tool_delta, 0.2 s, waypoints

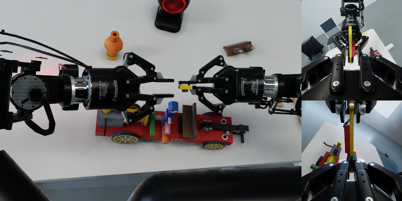R 182 654 351, -97 23 4, -8 -50 86, 6. L 131 600 312, 95 22 20, 6 50 -86, 26. Camera 883, 15 89 42, 99 -16 0

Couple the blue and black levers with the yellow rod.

R499502500499500500494 L500500500501500500502
